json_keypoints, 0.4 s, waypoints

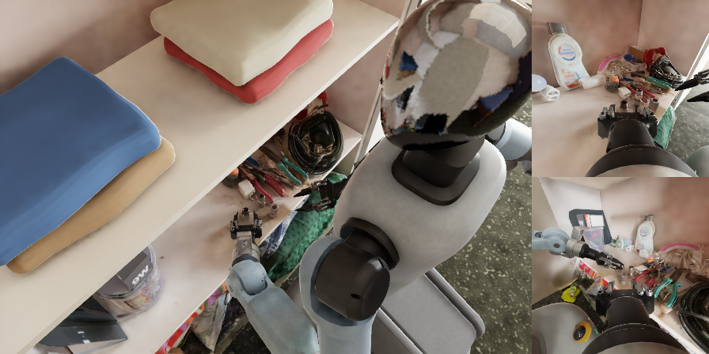R 281 -78 78, 63 63 -45, 71 -71 0, 48. L 394 39 35, 63 -64 -45, -71 -71 1, 49. Camera -46 445 1124, 37 -42 -83, -75 -66 0
{"right": {"points": [205.2, -153.5, 132.8, 256.7, -53.8, 78.3, 304.9, -102.1, 78.3]}, "left": {"points": [318.7, 115.3, 88.5, 369.7, 14.5, 35.1, 418.7, 63.3, 34.6]}}

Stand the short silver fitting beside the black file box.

{"right": {"points": [205.4, -153.7, 132.6, 257.0, -54.2, 78.1, 304.9, -101.9, 78.1]}, "left": {"points": [324.1, 110.2, 83.1, 375.3, 10.1, 29.1, 423.6, 58.0, 28.8]}}
